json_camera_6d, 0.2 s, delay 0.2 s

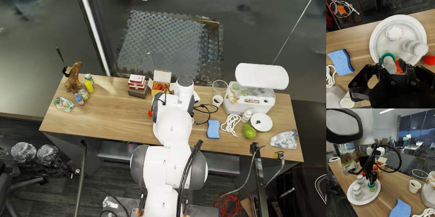R 93 63 1259, 0 54 84, -94 -28 18, 50. Camera 1198, 0 -52 -85
{"arm": {"position": [0.093, 0.063, 1.259], "rotation": [-0.329, 0.797, -0.506, -0.944, -0.279, 0.175], "gripper": 0.050}}

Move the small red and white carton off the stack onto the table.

{"arm": {"position": [0.096, 0.055, 1.256], "rotation": [-0.333, 0.802, -0.497, -0.943, -0.282, 0.177], "gripper": 0.050}}
